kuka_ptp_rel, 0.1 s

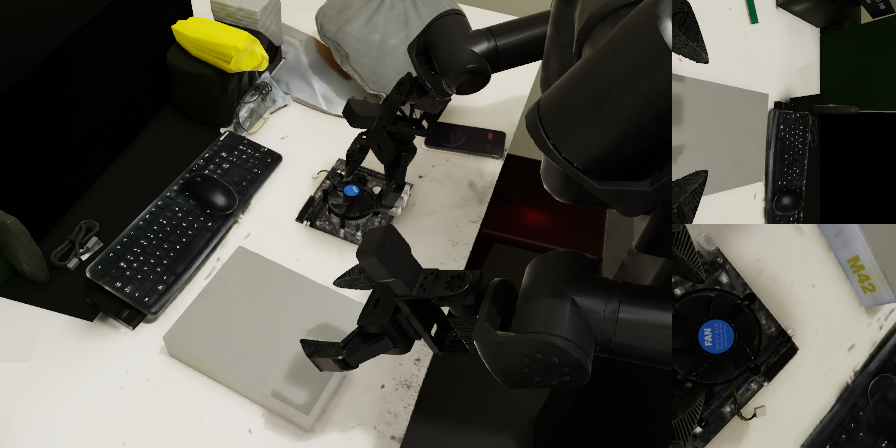R joints 14 -28 23 -109 -4 49 15, 309 -164 29, 38 31 -87, 63 -78 0, 95. L joints 59 7 4 -143 4 25 -6, 270 215 220, 81 -14 -57, -16 -99 2, 95. Camera 104 664 971, 18 -62 -76, -96 -28 0

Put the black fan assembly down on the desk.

R: PTP_REL {A1 -0.70, A2 0.37, A3 0.40, A4 1.11, A5 0.19, A6 -0.36, A7 0.05}
R: GRIP(90.3)
